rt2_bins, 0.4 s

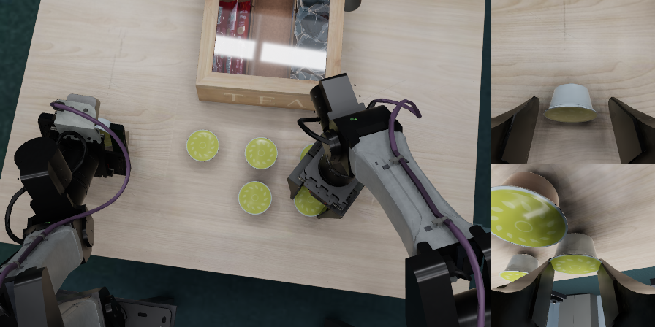R 234 -65 38, -12 10 -99, -50 -87 -3, 47. L 303 293 28, 87 -2 -49, -2 -100 0, 78. Camera 98 21 950, 20 3 -98, 14 -99 0

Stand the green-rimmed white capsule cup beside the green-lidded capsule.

0 128 128 128 128 128 127 225 128 128 128 128 128 128 26
